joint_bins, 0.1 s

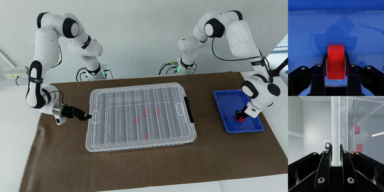R joints -15 13 -9 -131 89 87 -54, 550 -349 169, 35 94 -1, -1 -1 -100, 18. L joints 10 20 8 -111 -4 131 26, 575 641 25, 0 0 -100, -4 -100 0, 32. Camera 978 -64 1036, -53 5 -84, 9 100 0

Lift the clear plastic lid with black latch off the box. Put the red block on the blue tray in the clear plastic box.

128 128 128 128 128 128 128 2 128 128 128 128 128 128 129 1
